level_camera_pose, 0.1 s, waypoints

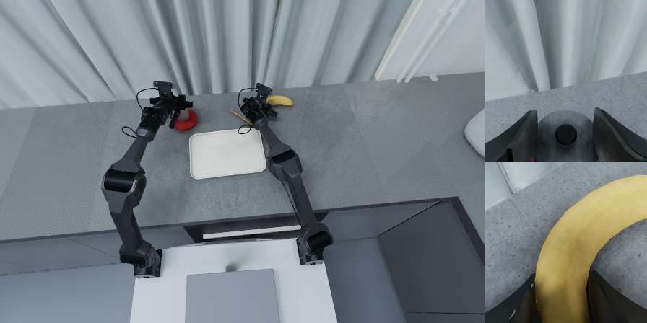R 88 899 800, 29 71 64, 87 8 -49, 38. L -267 766 737, 12 50 86, 99 0 -14, 44. Camera 917, -1 87 50, 100 1 0
R522725450529571564587508451038 L433692434512550586599500486044

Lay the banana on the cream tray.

R522725450530571564587508451000 L433692434511550586599500487045
